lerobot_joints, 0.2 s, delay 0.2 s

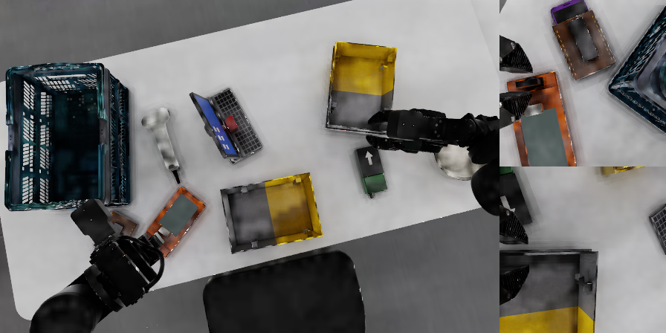R joints -21 -44 33 -85 10 26 49, 482 -294 77, 31 31 -90, 91 -36 19, 24. L joints -18 46 -38 -99 119 30 78, 357 269 76, 9 11 -99, 42 -91 -6, 22. Camera 384 24 853, 11 -2 -99, -25 -97 -1
{"right_j1.pos": -20.7, "right_j2.pos": -43.7, "right_j3.pos": 32.9, "right_j4.pos": -85.0, "right_j5.pos": 9.9, "right_j6.pos": 26.0, "right_j7.pos": 49.4, "right_grip.pos": 25, "left_j1.pos": -18.3, "left_j2.pos": 46.2, "left_j3.pos": -38.3, "left_j4.pos": -98.7, "left_j5.pos": 119.0, "left_j6.pos": 30.4, "left_j7.pos": 77.7, "left_grip.pos": 23}

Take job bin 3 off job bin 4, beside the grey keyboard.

{"right_j1.pos": -20.7, "right_j2.pos": -43.4, "right_j3.pos": 32.9, "right_j4.pos": -84.9, "right_j5.pos": 9.9, "right_j6.pos": 26.3, "right_j7.pos": 49.0, "right_grip.pos": 0, "left_j1.pos": -22.0, "left_j2.pos": 49.5, "left_j3.pos": -45.6, "left_j4.pos": -102.6, "left_j5.pos": 110.4, "left_j6.pos": 37.4, "left_j7.pos": 73.8, "left_grip.pos": 23}
